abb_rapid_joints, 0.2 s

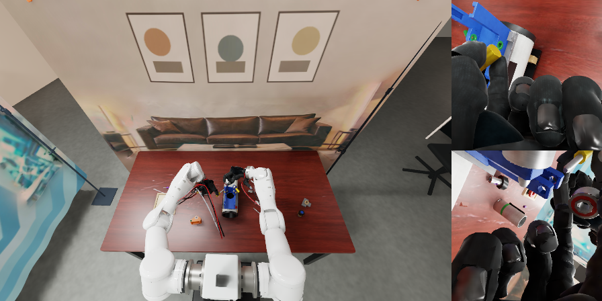R joints -37 -89 81 -31 -22 -33 64, 517 5 234, -80 58 -15, -57 -65 51, 23, tips -52 -137 167, -24 -165 159, -30 -151 102, -14 -149 95, -3 -130 70. L joints 38 -65 -44 -67 20 45 -84, 456 55 199, -50 -83 -25, 20 17 -97, 11, tips -16 144 197, -5 154 184, -1 133 118, 2 131 100, 14 126 83. Camera -71 -30 1282, 63 4 -77, 4 -100 -2
T_ROB_R: MoveAbsJ [-37.2,-88.6,81.4,-31.0,-21.8,-33.4,63.9], vmax, fine, tool0;
T_ROB_R: g_MoveTo 22.6;
T_ROB_R: Set_thumb [-51.8,-137.4,167.3];
T_ROB_R: Set_index [-23.9,-164.8,159.3];
T_ROB_R: Set_middle [-30.2,-150.7,101.8];
T_ROB_R: Set_ring [-13.8,-149.1,95.1];
T_ROB_R: Set_little [-2.5,-130.1,69.7];
T_ROB_L: MoveAbsJ [37.6,-65.3,-43.9,-67.3,19.9,45.1,-84.2], vmax, fine, tool0;
T_ROB_L: g_MoveTo 10.5;
T_ROB_L: Set_thumb [-16.4,144.3,196.7];
T_ROB_L: Set_index [-5.1,153.7,183.6];
T_ROB_L: Set_middle [-0.9,133.1,117.8];
T_ROB_L: Set_ring [2.2,131.3,99.7];
T_ROB_L: Set_little [14.3,125.9,83.3];

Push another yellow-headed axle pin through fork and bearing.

T_ROB_R: MoveAbsJ [-36.3,-88.9,81.1,-28.1,-22.3,-35.2,62.9], vmax, fine, tool0;
T_ROB_R: g_MoveTo 14.6;
T_ROB_R: Set_thumb [-51.9,-137.8,167.2];
T_ROB_R: Set_index [-24.0,-164.9,159.4];
T_ROB_R: Set_little [-2.6,-130.1,69.5];
T_ROB_L: g_MoveTo 2.9;
T_ROB_L: Set_thumb [-16.9,144.2,196.9];
T_ROB_L: Set_index [-5.3,154.0,183.8];
T_ROB_L: Set_ring [2.2,131.4,99.6];
T_ROB_L: Set_little [14.3,125.8,83.4];
